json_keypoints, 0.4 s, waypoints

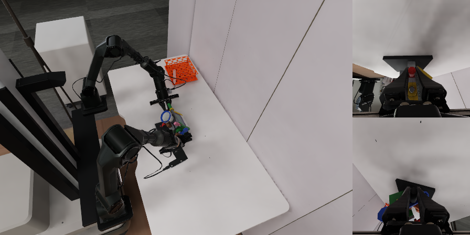R 338 -126 64, 32 32 -89, -94 -2 -35, 16. L 362 103 56, 1 -64 -77, 100 3 0, 14. Camera 134 -627 959, 22 58 -78, 93 -36 0
{"right": {"points": [299.6, -164.6, 170.8, 355.0, -125.3, 70.2, 321.4, -126.1, 57.8]}, "left": {"points": [360.0, 180.4, 147.6, 378.7, 103.7, 55.6, 344.6, 102.8, 55.8]}}

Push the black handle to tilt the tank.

{"right": {"points": [296.8, -165.1, 163.7, 344.4, -126.5, 60.0, 325.6, -127.1, 53.1]}, "left": {"points": [359.9, 180.4, 147.6, 371.7, 103.5, 55.7, 351.7, 103.0, 55.7]}}
